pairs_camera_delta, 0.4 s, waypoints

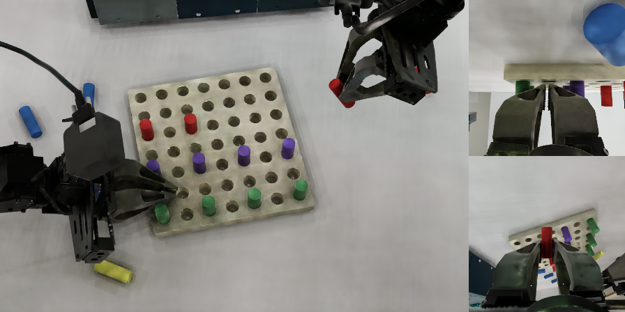R 122 -74 710, -46 48 75, -6 82 -56, 12. L -77 41 724, 82 9 57, -19 -89 41, 2. Camera 702, 0 -42 -91

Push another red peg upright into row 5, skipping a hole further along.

R: position x=-88 y=+14 z=+8 rotation rx=+2.2 ry=-23.1 rz=+2.3 grip=-12 | L: position x=-3 y=+5 z=+6 rotation rx=-0.9 ry=-1.3 rz=+0.5 grip=+1
